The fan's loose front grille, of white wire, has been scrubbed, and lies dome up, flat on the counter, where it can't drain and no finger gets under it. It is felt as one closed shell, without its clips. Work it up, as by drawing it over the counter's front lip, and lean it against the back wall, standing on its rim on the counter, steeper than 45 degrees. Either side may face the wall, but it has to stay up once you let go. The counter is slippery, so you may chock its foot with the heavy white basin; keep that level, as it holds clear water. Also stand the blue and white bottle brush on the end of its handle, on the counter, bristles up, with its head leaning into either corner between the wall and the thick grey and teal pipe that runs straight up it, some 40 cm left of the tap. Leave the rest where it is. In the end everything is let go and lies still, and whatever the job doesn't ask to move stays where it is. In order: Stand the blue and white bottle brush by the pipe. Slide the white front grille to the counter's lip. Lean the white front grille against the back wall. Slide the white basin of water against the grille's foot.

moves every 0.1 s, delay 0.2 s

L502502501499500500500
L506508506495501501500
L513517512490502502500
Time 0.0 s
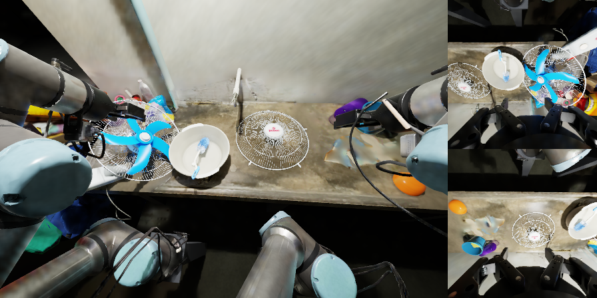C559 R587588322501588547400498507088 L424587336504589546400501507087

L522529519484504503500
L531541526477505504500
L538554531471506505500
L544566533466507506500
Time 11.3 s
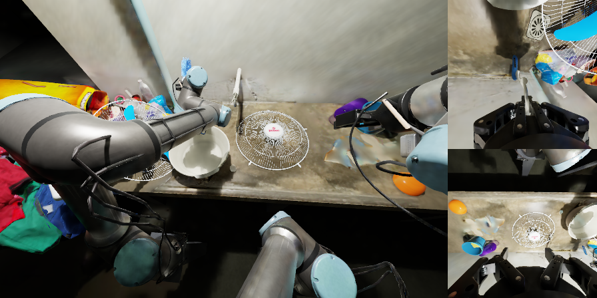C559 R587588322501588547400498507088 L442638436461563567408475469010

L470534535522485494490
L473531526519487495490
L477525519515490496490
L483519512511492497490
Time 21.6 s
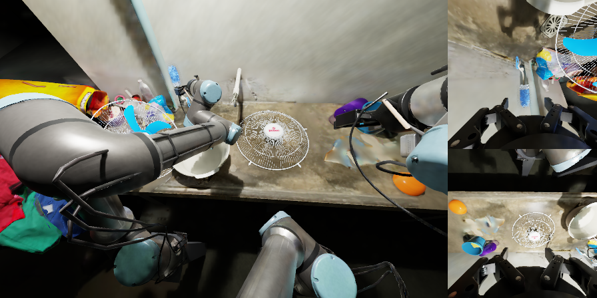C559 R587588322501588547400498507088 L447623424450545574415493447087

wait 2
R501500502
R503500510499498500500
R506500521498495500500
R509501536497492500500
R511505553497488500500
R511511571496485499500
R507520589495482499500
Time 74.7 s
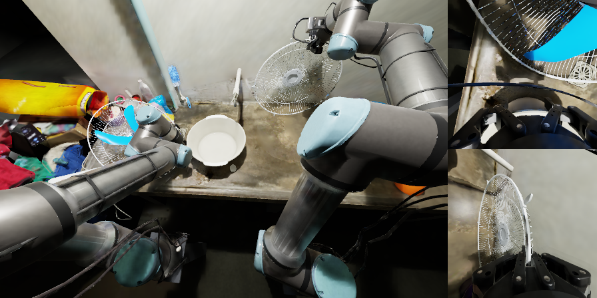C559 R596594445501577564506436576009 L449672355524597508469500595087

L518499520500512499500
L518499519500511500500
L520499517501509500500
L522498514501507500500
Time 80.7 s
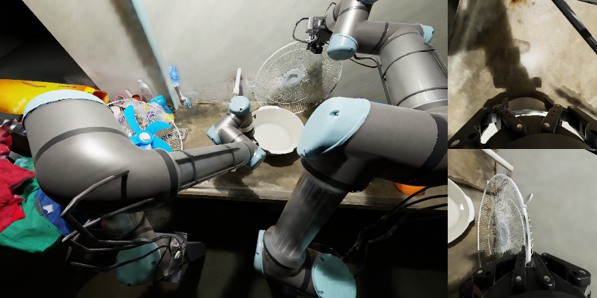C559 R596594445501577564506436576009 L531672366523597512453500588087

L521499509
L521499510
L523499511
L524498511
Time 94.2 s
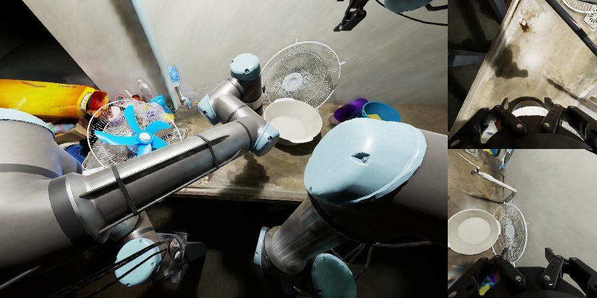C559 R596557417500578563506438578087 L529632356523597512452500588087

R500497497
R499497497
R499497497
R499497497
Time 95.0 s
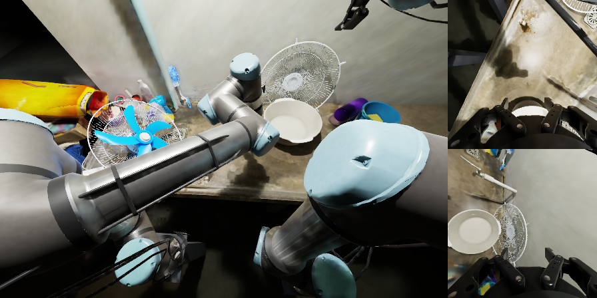C559 R596556416500578563506438578087 L529631356523597512452500588087

hold
hold
hold
hold
hold
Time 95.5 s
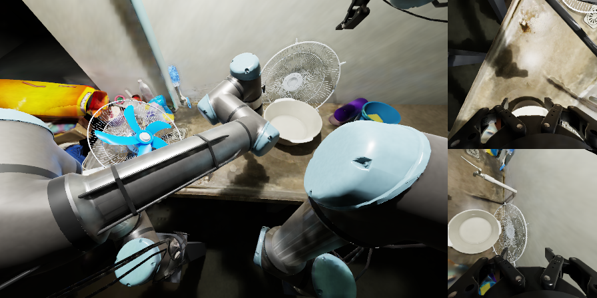C559 R596556415500578563506437578087 L529631356523597512452500588087

hold
hold
hold
hold
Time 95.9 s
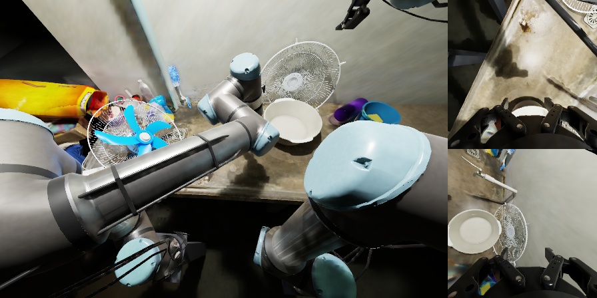C559 R596556415500578563506438578087 L529631356523597512452500588087

hold
hold
hold
hold
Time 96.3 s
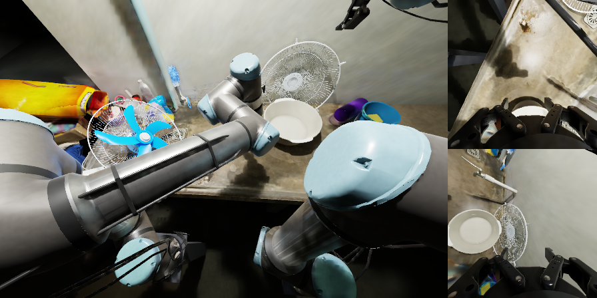C559 R596556415500578563506438578087 L529631356523597512452500588087

hold
hold
hold
hold
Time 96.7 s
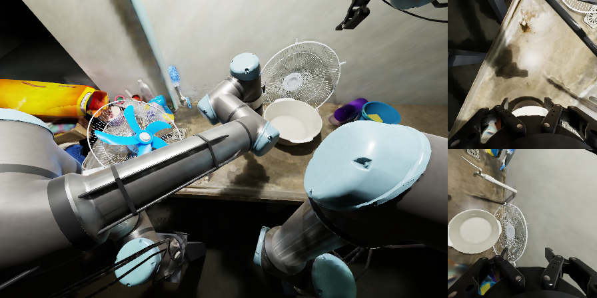C559 R596556415500578563506438578087 L529631356523597512452500588087

done
